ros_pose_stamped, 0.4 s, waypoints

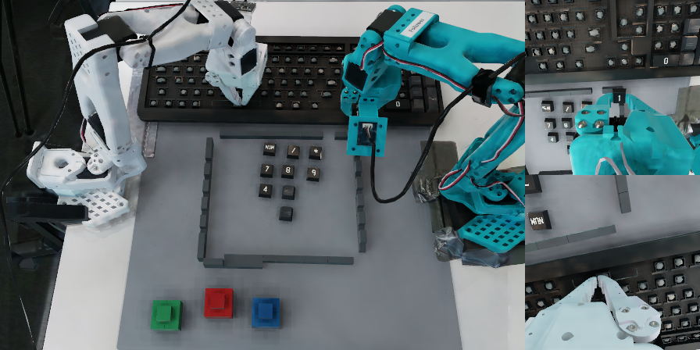R -147 -92 24, 0 0 -100, -15 -99 0, 0. L -114 72 59, -3 0 -100, 0 100 0, 14. Camera 228 -9 582, -42 -5 -91, -8 100 -1
right_pose: {position: {x: -0.1470, y: -0.0918, z: 0.0241}, orientation: {x: -0.997, y: 0.075, z: 0.000, w: 0.000}}
right_gripper: {position: 0.0000}
left_pose: {position: {x: -0.1135, y: 0.0725, z: 0.0588}, orientation: {x: -0.001, y: -1.000, z: -0.001, w: 0.014}}
left_gripper: {position: 0.0144}

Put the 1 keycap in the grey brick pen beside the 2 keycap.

left_pose: {position: {x: -0.0201, y: -0.0096, z: 0.0570}, orientation: {x: -0.019, y: -1.000, z: 0.009, w: 0.011}}
left_gripper: {position: 0.0000}
